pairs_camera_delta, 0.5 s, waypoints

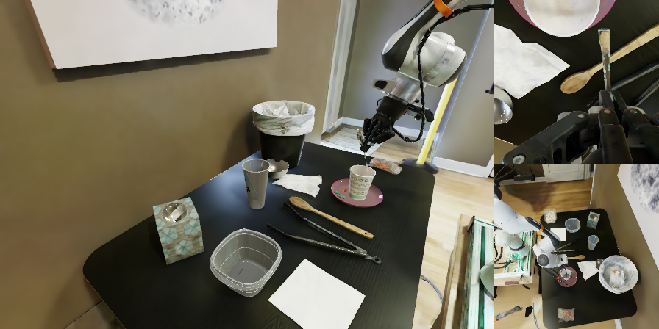R 386 -55 781, -39 83 40, 11 47 -88, 5. Camera 566, -3 -88 -47

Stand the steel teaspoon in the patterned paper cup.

position x=+27 y=-24 z=+35 rotation rx=-0.4 ry=-1.1 rz=+2.7 grip=-5
